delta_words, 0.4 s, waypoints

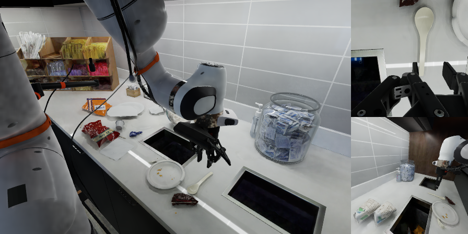R 96 465 494, 0 100 0, -70 0 71, 40. Camera 567, -1 49 87, 100 1 0

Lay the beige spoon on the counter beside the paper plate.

done
